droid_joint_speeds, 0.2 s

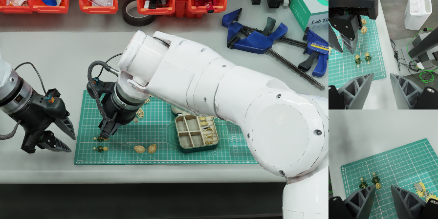R joints -150 90 132 -65 110 37 32, 520 106 46, 13 39 -91, 92 -38 -3, 25. L joints -39 -51 58 -72 -65 -11 -75, 458 191 83, -12 -45 -88, -97 26 0, 26. Camera 2 0 850, 57 -3 -82, -4 -100 0

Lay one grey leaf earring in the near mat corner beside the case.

[0.10, -0.09, 0.12, -0.28, 0.82, 0.37, -1.01, 0.71, 0.00, 0.00, 0.00, 0.00, 0.00, 0.00, 0.00, 0.71]
